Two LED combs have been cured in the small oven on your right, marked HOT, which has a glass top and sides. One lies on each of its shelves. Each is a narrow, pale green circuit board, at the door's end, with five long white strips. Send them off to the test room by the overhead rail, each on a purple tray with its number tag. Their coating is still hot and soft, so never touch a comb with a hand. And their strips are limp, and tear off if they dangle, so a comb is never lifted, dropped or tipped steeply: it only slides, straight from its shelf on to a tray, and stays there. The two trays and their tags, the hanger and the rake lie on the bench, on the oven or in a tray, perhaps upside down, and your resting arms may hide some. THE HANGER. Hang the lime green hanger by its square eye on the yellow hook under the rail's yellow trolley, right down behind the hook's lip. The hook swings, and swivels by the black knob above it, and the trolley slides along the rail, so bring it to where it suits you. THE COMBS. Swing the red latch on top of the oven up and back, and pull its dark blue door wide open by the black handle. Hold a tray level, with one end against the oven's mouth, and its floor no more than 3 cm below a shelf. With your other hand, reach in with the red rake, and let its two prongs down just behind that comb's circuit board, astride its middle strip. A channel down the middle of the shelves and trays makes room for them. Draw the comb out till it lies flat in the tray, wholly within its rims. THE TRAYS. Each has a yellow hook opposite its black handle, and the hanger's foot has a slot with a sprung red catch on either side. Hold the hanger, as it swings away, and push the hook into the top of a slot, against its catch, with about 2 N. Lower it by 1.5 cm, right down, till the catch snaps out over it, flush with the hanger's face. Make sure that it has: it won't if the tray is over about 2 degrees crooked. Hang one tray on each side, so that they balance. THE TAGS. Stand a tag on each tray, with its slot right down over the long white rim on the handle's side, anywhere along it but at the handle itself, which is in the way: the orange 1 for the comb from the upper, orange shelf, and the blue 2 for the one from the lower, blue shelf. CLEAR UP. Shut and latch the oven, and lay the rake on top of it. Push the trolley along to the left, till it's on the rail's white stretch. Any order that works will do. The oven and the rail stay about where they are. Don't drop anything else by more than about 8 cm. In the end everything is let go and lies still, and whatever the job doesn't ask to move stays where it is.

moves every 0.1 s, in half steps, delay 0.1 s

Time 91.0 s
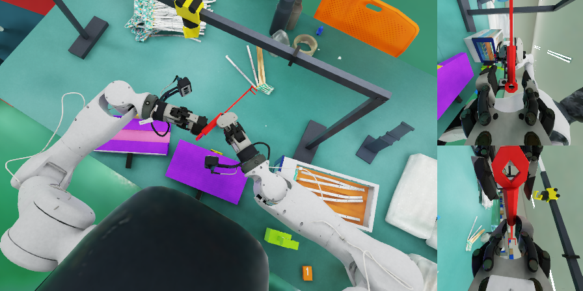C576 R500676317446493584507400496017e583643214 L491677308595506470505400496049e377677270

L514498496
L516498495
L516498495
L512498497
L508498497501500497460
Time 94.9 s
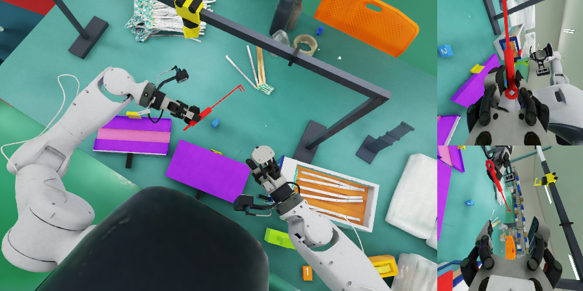C576 R521674286443508582518404522081e593635171 L484692319589531465517409462019e377670280

R551488443482500509500 L489530524521506510490
R540490462490502507500 L492520517513504506490e495478518
R540492462490502507500 L490522518513504506490e495476518
R537496447484500508500 L487530520518506510490
R551492443482502509500 L488532525521506510490
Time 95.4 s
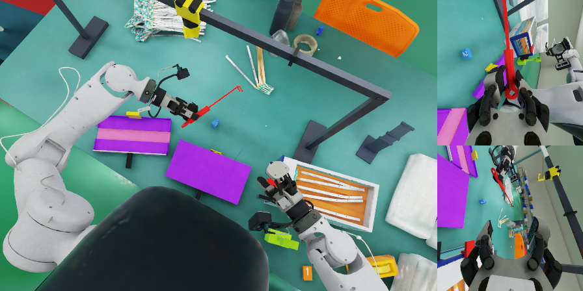C576 R531673273441516579524410536081e589635153 L482699324584542467520417447019e378668284

R537492462490502507500 L492520517514504507490
R538494463490502507500 L492520517514504507490
R538500449484498508500 L489526519518506510490e502484513
R552498444482502509500 L489530524518506510490e503484515
R541496464489504505500 L490520518514504507490
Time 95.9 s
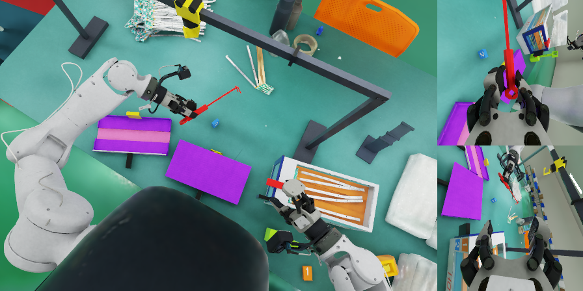C576 R539673260438524575529418550081e581637137 L479706329579553470523429434019e379666287

R538500463490502507500 L490520518514504507490
R541508449484498508500 L488526522518506510490
R552512444481502508500e470492465 L488532525520506509490
R538508463489502505500e480488477 L495520515513504506490
R533518459486500507500 L494520516513504506490
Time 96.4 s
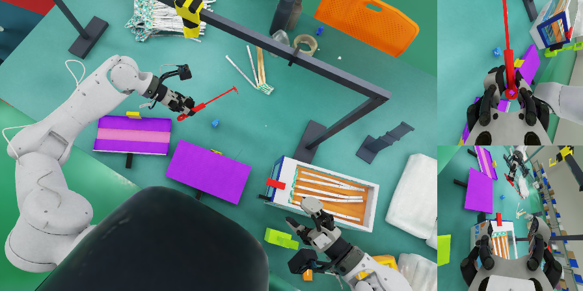C576 R549674249436528572534427559081e574638128 L477713333574563475524440424019e381665288

R537526450482498509500 L493526522519506507490
R548528445480500510500 L489532524520506509490
R535520463487500506500 L495520515512504507490
R530528466484500505500 L494520516513504506490
R529540457479496509500 L491526520520506509490
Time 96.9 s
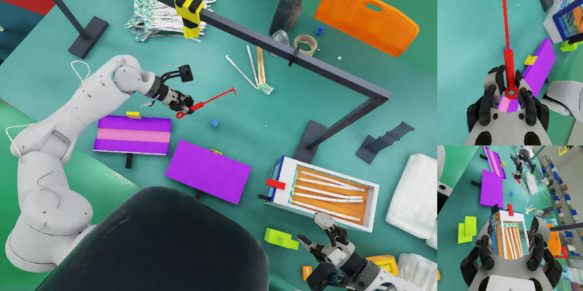C576 R556679238432534565537439570081e572637125 L475719338569570481524454414019e382666289

R535550451478496510500 L488532522521506510490
R524534470486498507500 L494518513512504507490
R517540475484498508500 L494520516513504506490
R514556470478494510500e526484526 L491530523520506509490
R517566467475494509500e531486532 L489534524520506509490
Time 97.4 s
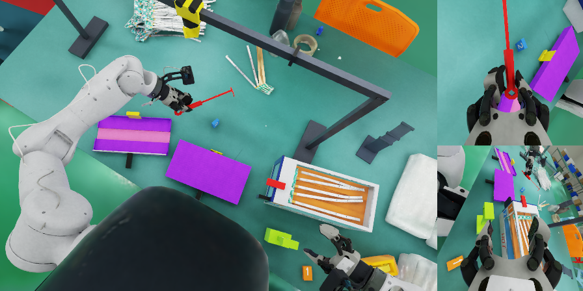C576 R562690229427538557539454580081e575636128 L472726343562578490522471407019e383667289

R510570472475492509500 L490534521520508509490
R508574476476490511500 L489534524521508510490
R503576479474490512500 L490534521521506510490
R501578483475490509500 L490534521520506509490
R500578486475490509500 L490538518517506508490
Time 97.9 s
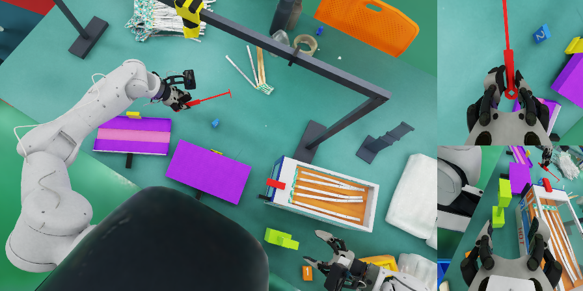C576 R564707224420542543535475590081e582636139 L469735350555583503517491402019e384668289

R498572487478490510500 L491540515515506509490
R496552491484494505500 L495528510510504505490
R497544492486494504500 L498520504
R499540491487496506500 L498516501
R499538491489496505500 L497516499e501494504
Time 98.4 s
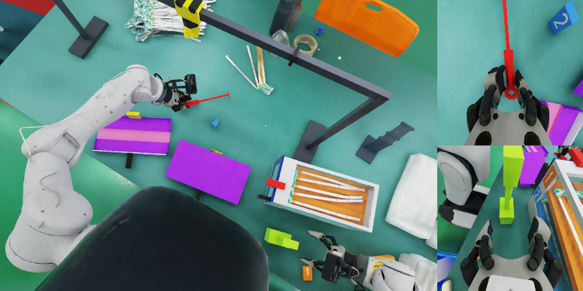C576 R564720222416543533532490594081e588639149 L468741352552585508515500401019e386670289

R497532492491496504500 L499514498e499492506
R498526494492496503500 L495510503
R498522494494496502500 L496506505
R499518496494498502500 L496504505
R498516497495498503500 L499504503
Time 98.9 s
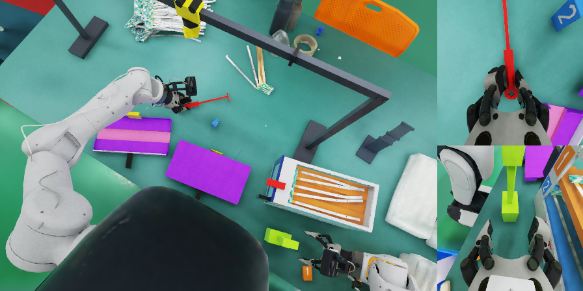C576 R564726221414543528529496596081e590642155 L468744352552585507515500401019e386669289

R498514497 L501504502
R498516494496498501500 L501504502
R498514494494498502500 L500504500
R499510496 L498502501501500502527
R499506498 L500500500501500502527
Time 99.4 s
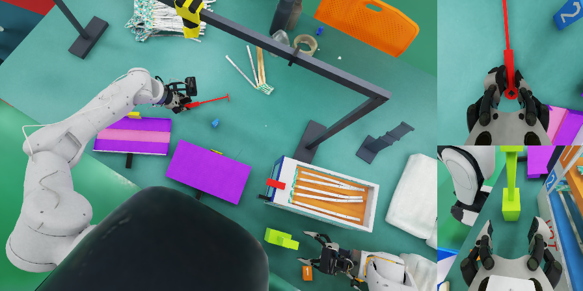C576 R564728220413542526528500596081e590643158 L468745352552585507515500401022e386670289

R498504497 L500500500501500502522
R498502497 L501500502500500500505
R499502496
R501502497
hold
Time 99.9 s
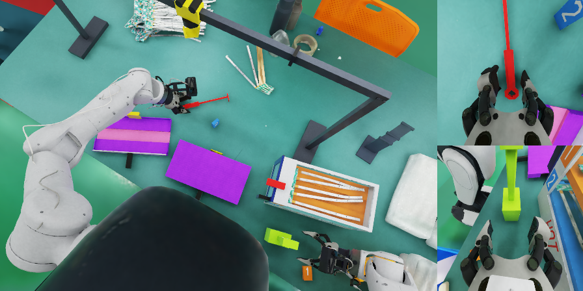C576 R564729220413542526528500596081e590644159 L468745352551585508515500401044e386669289

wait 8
R484510505 L501470497
R470518512503500501500 L503440493501498497500
R462518515 L501428497
R469514511 L509442477505498490509
R472510509 L521450460506498480509
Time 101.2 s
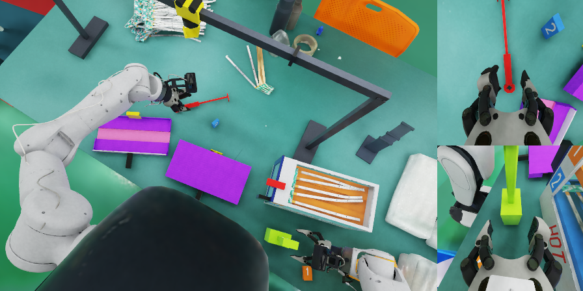C576 R558732222413542526528500596081e590645160 L471732350556583510516501401047e381666288

R477508508 L520462451504498481506
R478508510 L520464451504496481500
R478510510 L524462446505496478500
R477508508 L522468445504498481500
R486504507502498499460 L523468447504498481500
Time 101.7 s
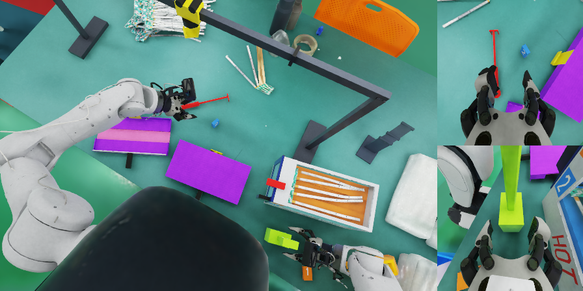C576 R553735223413542526528500596081e590646161 L478722337571569515519501402053e371662282

R495500503502500499460 L526466445505498478500
R499498503502500499460 L524468446506498480500
R501498502500500500460 L523470447506498480500
R502498503500500500460 L526466445505496478500e481504467
R501498504500500500460 L524468446504496481500e485508467
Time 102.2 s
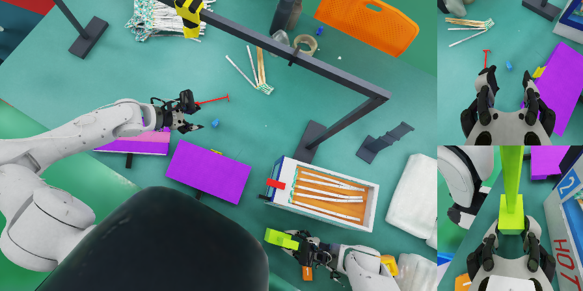C576 R552735224413542525528500596048e590646161 L485713325583552520523502403053e365661275

R499498503502500499460 L529466445503498479500
L529464445504498476500
Re504494509 L527466446505496478500
Re504494509 L527466446505496478500
L529464443504498476500
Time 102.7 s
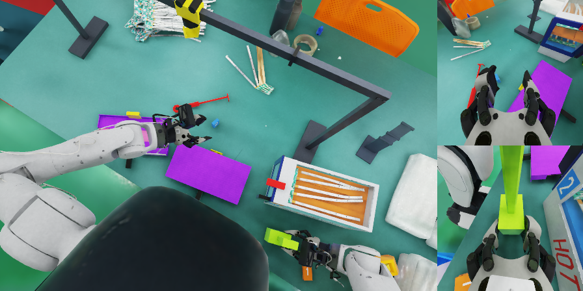C576 R552735224413543525528499596048e591646161 L493703312591533525526502404053e363663268

L528468444503498479500
L514484467500498488500
L504496488
hold
hold
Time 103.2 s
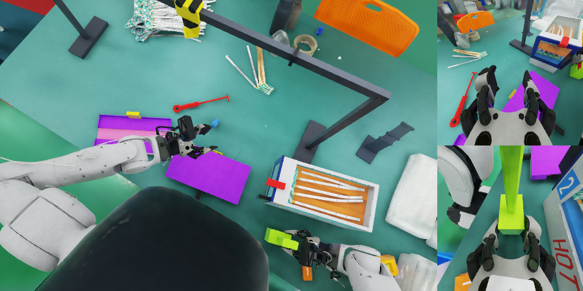C576 R552735224413543525528499596048e591645161 L496699305593524526527500404053e363666264

R496470505499502503490
R492440505501506504490
R492424510503508505490
R481432515504514509490
R468438524503522515490
